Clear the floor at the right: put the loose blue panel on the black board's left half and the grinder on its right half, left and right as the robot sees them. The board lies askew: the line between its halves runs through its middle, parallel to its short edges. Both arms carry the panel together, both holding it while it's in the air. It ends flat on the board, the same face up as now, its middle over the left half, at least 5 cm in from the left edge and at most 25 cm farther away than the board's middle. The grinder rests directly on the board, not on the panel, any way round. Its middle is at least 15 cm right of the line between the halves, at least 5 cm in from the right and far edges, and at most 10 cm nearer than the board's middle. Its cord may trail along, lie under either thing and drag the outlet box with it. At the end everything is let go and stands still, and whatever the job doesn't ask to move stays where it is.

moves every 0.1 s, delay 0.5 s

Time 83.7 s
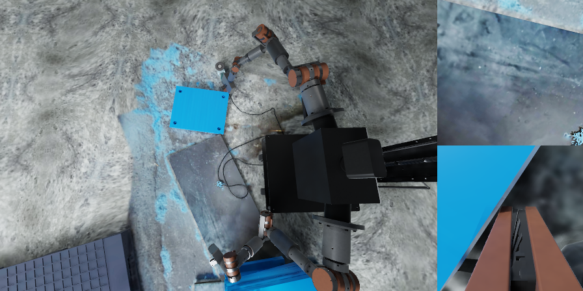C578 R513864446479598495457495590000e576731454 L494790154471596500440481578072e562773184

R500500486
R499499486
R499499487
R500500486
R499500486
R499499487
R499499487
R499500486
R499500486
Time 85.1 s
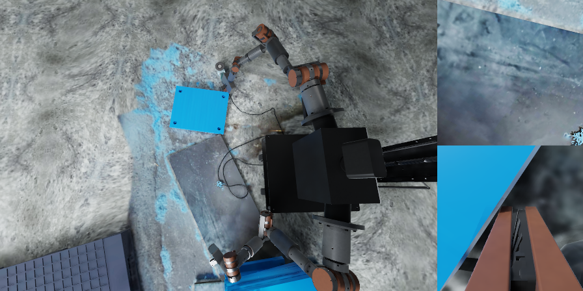C578 R513864446479598495457495590000e576731454 L494790154471596500440481578072e562773184

R502500486
R501500486
R500499486
R500499486
R500500486
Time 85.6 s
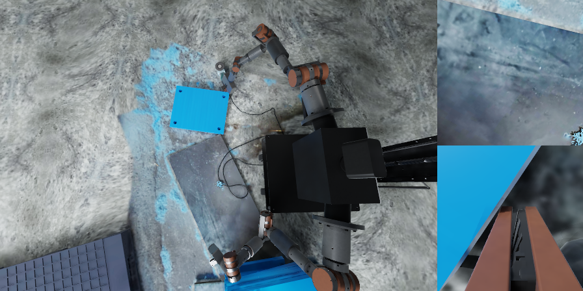C578 R513864446478597495457495590000e576731454 L494790154471596500440481578072e562773184

R500500486
R500499487
R499500487
R499500486
R499499486
R499499487
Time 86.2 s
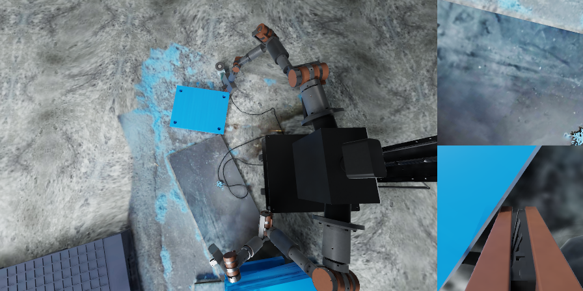C578 R514864446478598495457495590000e576730454 L494790154471596500440481578072e562773184

R500500487
R499500486
R499499487
R499499487
R499500487
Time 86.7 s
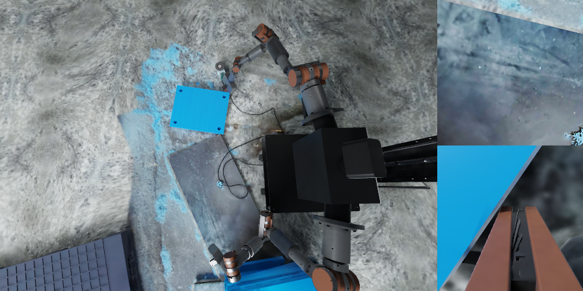C578 R514864446478598495457495590000e576730454 L494790154471596500440481578072e562773184

R500500486
R501500486
R502500486
R502499486
R502499486
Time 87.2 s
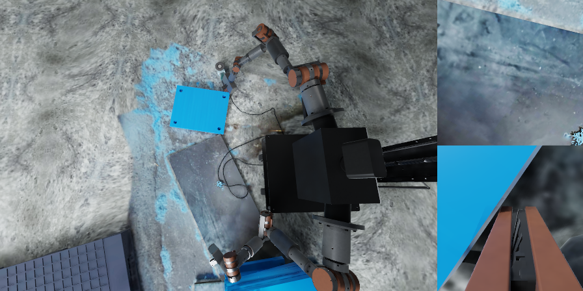C578 R514864446479598495457495590000e576730455 L494790154471596500440481578072e562773184

R501500486
R500500486
R500499487
R500500486
R499500486
